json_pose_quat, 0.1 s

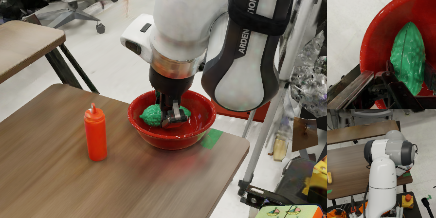R 596 -256 30, 30 -28 -91, -65 64 -41, 38. Camera 200 389 556, 43 -70 -56, -85 -52 0
{"arm": {"position": [0.596, -0.256, 0.030], "rotation": [0.085, -0.380, 0.901, -0.191], "gripper": 0.038}}

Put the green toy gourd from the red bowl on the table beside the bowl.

{"arm": {"position": [0.593, -0.256, 0.032], "rotation": [0.080, -0.380, 0.901, -0.192], "gripper": 0.000}}
